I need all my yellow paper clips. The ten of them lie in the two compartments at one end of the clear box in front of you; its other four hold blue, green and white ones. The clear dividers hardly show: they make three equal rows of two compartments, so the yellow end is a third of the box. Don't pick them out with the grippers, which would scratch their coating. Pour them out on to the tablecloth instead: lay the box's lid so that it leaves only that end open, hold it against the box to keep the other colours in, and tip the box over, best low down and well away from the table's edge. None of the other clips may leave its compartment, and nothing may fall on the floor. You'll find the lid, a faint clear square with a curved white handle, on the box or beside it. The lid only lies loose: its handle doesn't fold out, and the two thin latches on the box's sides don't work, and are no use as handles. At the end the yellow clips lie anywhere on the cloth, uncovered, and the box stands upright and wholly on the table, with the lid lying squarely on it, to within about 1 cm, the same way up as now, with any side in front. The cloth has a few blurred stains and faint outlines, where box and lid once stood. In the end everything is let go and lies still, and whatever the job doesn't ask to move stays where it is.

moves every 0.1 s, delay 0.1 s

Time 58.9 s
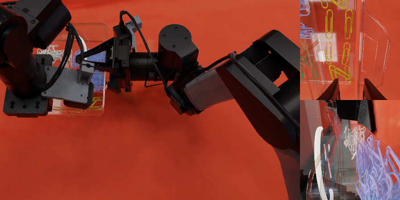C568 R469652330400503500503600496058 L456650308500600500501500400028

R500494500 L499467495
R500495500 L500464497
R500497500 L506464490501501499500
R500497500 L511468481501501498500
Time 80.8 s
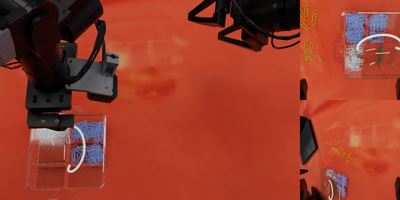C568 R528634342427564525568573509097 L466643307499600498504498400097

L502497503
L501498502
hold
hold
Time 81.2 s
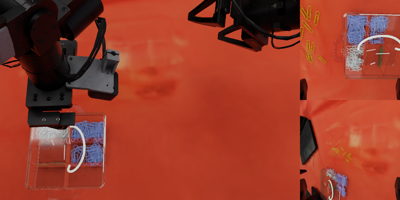C568 R528634342427564525568573509097 L466642308500600499505499400097

hold
hold
hold
hold
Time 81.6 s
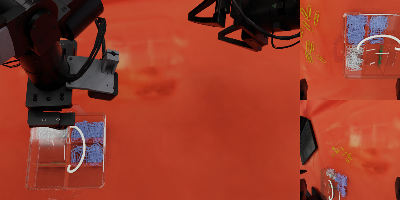C568 R528634342427564525568573509097 L466642308500600499506499400097

hold
hold
hold
hold
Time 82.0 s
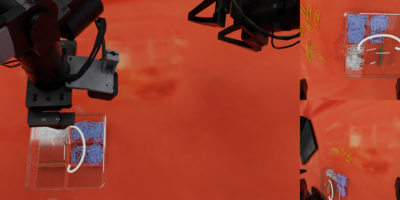C568 R528634342427564525568573509097 L466642308500600499506499400097

hold
hold
hold
hold
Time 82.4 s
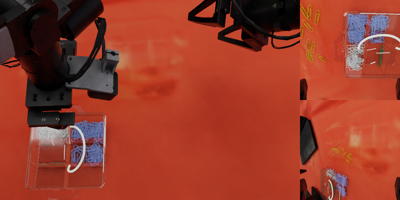C568 R528634342427564525568573509097 L466642308499600499506499400097

done
